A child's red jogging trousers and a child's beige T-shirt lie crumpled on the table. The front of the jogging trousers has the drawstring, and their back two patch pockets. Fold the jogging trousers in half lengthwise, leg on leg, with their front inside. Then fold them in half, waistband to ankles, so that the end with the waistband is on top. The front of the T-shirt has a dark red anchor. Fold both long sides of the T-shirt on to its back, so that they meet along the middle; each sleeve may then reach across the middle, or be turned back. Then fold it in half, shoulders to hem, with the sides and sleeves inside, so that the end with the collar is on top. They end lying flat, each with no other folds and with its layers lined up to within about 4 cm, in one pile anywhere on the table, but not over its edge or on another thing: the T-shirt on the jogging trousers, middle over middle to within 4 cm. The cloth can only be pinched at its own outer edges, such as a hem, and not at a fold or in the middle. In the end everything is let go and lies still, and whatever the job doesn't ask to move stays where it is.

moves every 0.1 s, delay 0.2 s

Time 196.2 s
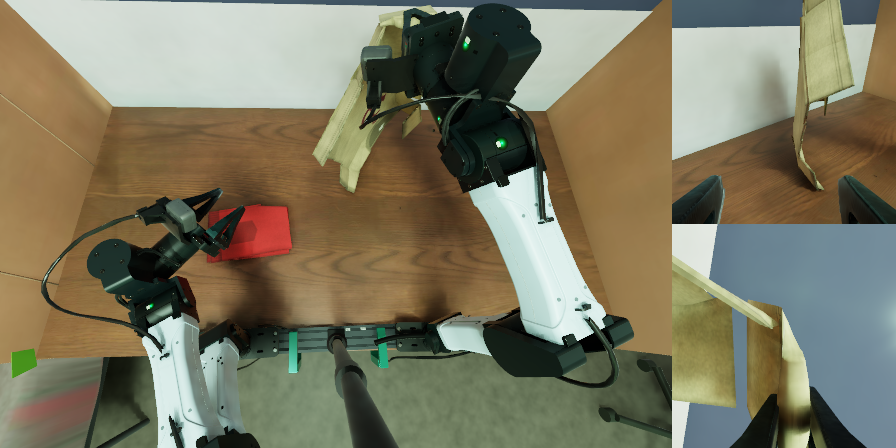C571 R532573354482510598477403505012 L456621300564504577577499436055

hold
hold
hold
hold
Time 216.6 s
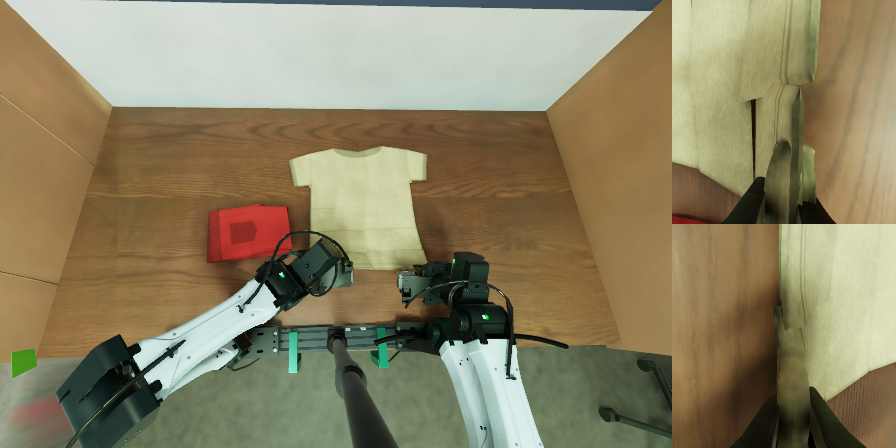C571 R562682276481586548500451587012 L499680279525591534501535406011

R497499499 L500502495
R498499499 L500502497
R498500499 L500501498
R498499499
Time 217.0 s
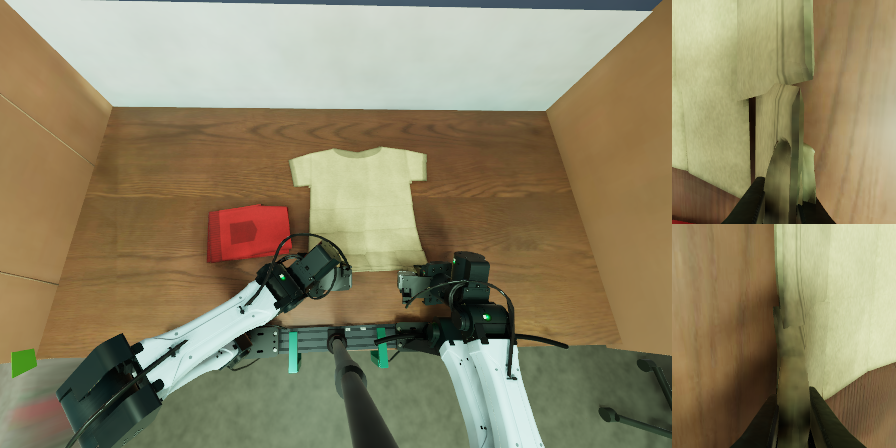C571 R562682276481586548500452587012 L498682277524592532500533406011

hold
hold
hold
hold
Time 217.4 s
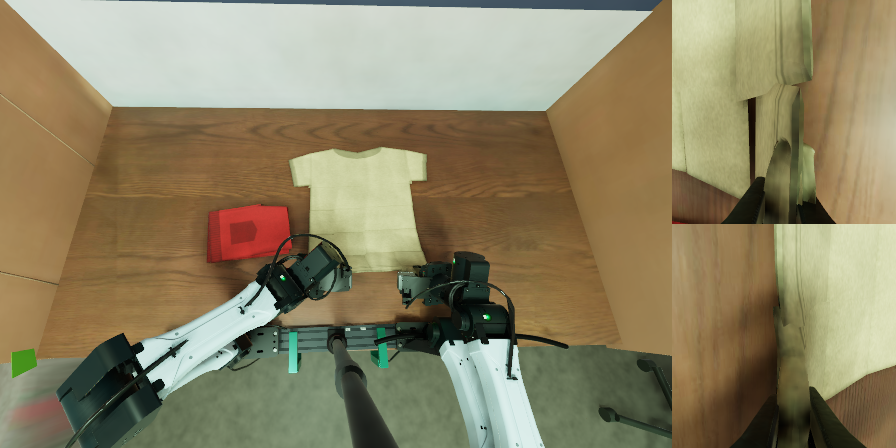C571 R562682275480586547500452588012 L498682276524592531499533405011

hold
hold
R500500501501500500521 L500499500500500499523
R500500501501500500521 L500499500500500499523
R500500500500500500516 L500499501500500499517
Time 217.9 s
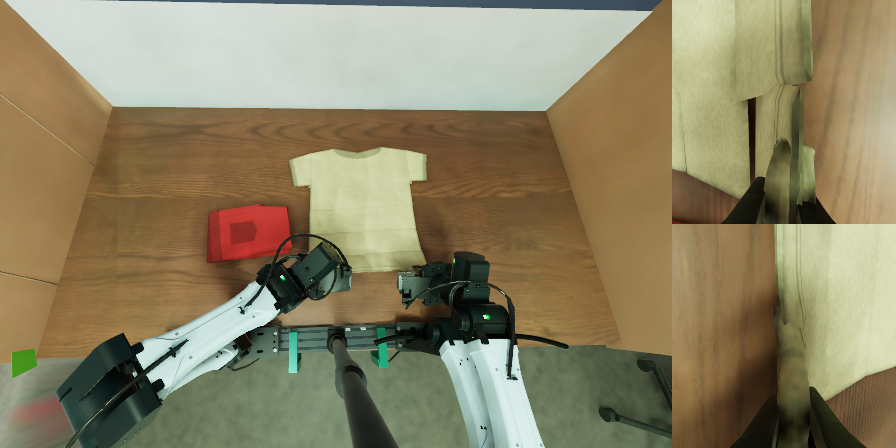C571 R562682275480586547499452588014 L498682276524592531499532405014

L500498501
L500498502
L500499502
hold
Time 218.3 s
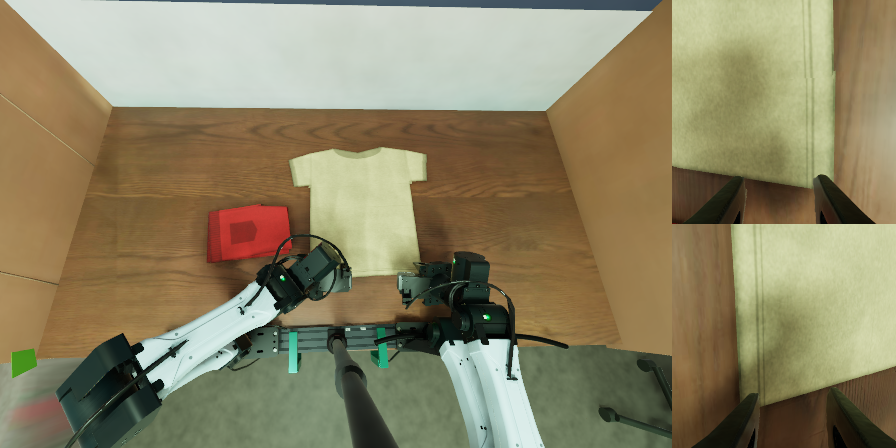C571 R562682275480586547499452588031 L498682276524592531499532405033

hold
hold
hold
hold
